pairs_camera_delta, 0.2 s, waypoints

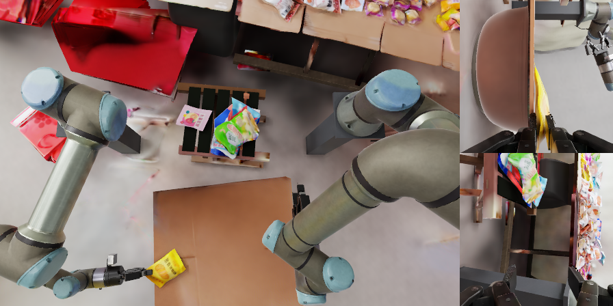R 221 123 935, 0 -86 51, 0 -51 -86, 64. L -328 488 1188, 99 -10 3, 1 -18 -98, 13. Camera 1426, 1 -18 -98

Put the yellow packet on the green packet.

R: position x=+0 y=+0 z=+0 rotation rx=+0.0 ry=+0.1 rz=+0.0 grip=-1 | L: position x=+0 y=-1 z=+1 rotation rx=+0.1 ry=-0.1 rz=+0.0 grip=+1
